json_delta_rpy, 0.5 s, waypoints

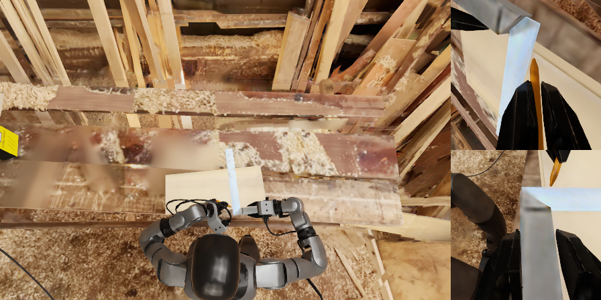R 204 -104 33, -6 86 -50, 99 10 6, 28. L 219 -6 48, 27 -57 -78, -34 70 -63, 7. Camera 75 -4 1100, 33 0 -94, 2 -100 1

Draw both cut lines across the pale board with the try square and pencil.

{"right": {"position": {"x": 0.0, "y": 0.0, "z": -0.1}, "rotation": {"roll": -0.1, "pitch": 0.0, "yaw": -0.1}, "grip": 0.00}, "left": {"position": {"x": -4.7, "y": -0.2, "z": -4.1}, "rotation": {"roll": 0.4, "pitch": 0.3, "yaw": 0.2}, "grip": 0.00}}
